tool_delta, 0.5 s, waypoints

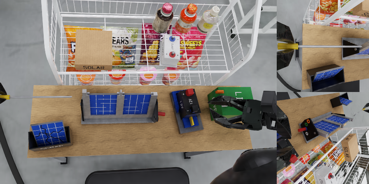R 360 754 213, -73 62 29, 38 1 93, 30. L -322 798 236, 44 90 1, 5 -1 -100, 13. Camera 854, 13 94 32, 99 -14 0

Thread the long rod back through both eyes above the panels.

R500500500 L511489505500500500487
